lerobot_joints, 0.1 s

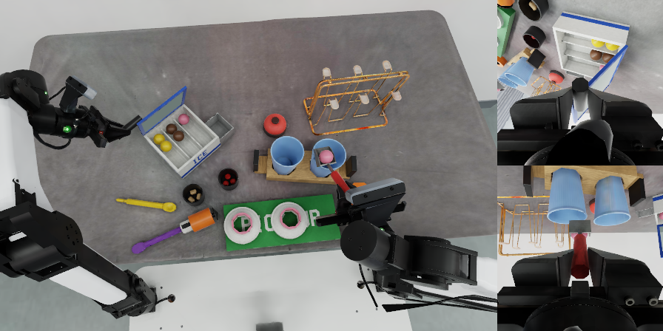R joints 69 46 44 -51 49 47, 189 -170 202, 84 11 -53, -10 99 4, 17. L joints 18 106 101 -85 42 62, 365 297 196, 19 -63 -75, 72 61 -33, 17. Camera 35 33 796, 35 -2 -94, -8 -100 -1
{"right_j1.pos": 69.3, "right_j2.pos": 45.6, "right_j3.pos": 43.7, "right_j4.pos": -51.3, "right_j5.pos": 48.8, "right_j6.pos": 46.8, "right_grip.pos": 19, "left_j1.pos": 18.2, "left_j2.pos": 105.8, "left_j3.pos": 101.2, "left_j4.pos": -84.9, "left_j5.pos": 42.3, "left_j6.pos": 61.9, "left_grip.pos": 20}

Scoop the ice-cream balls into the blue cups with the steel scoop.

{"right_j1.pos": 57.5, "right_j2.pos": 50.0, "right_j3.pos": 54.1, "right_j4.pos": -62.1, "right_j5.pos": 36.8, "right_j6.pos": 44.2, "right_grip.pos": 0, "left_j1.pos": 18.2, "left_j2.pos": 105.8, "left_j3.pos": 101.2, "left_j4.pos": -84.9, "left_j5.pos": 42.3, "left_j6.pos": 61.9, "left_grip.pos": 13}
